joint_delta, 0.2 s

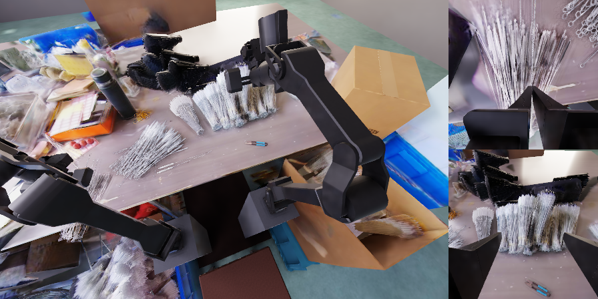R joints -1 69 75 -44 1 -1, 350 -198 295, 79 -3 -62, -2 -100 2, 86. L joints 46 117 95 -70 0 57, 264 465 71, -2 -2 -100, -19 -98 2, 0. Camera -72 29 621, 49 -17 -85, -33 -95 -1

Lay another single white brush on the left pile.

L523552516536498501500
